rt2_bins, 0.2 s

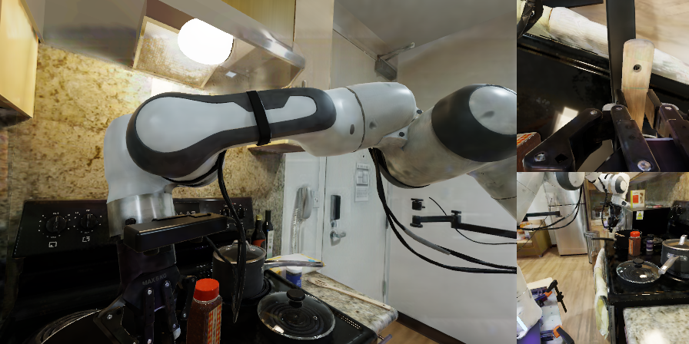R 587 300 195, -32 3 -95, 14 99 -1, 23. Camera 344 506 447, 47 -88 2, -88 -47 5

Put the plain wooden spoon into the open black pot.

0 128 128 128 128 128 127 255
